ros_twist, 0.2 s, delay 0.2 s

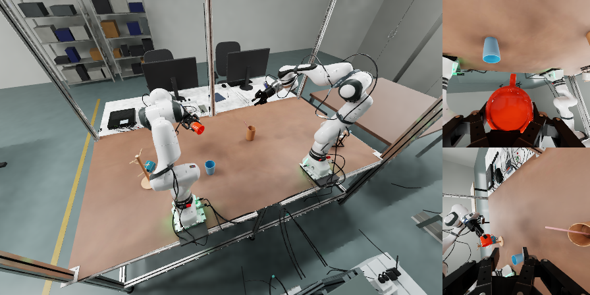R 483 -197 394, 15 81 -57, -6 -57 -82, 46. L 430 299 311, -75 -49 -45, 48 -86 14, 72. Camera -558 478 1093, 66 -25 -71, -35 -94 0

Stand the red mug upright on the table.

right_twist: {linear: {x: -0.034, y: 0.112, z: -0.029}, angular: {x: 0.31, y: -0.02, z: 0.01}}
right_gripper: {position: 0.045}
left_twist: {linear: {x: 0.007, y: -0.119, z: -0.005}, angular: {x: -0.05, y: 0.14, z: 0.39}}
left_gripper: {position: 0.032}
